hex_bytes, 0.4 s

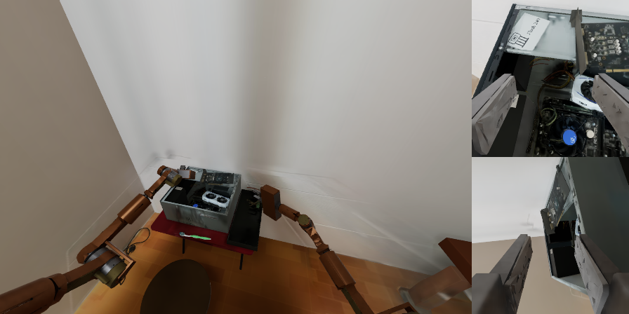R 107 646 603, -60 26 76, 16 96 -20, 27. L -301 630 736, 6 71 70, 100 -1 -8, 48. Base. Head 0 34. Camera 933, 0 56 83, 100 0 0

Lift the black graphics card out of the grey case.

800800800800800800B2C8008008008008008007518D6772816800800
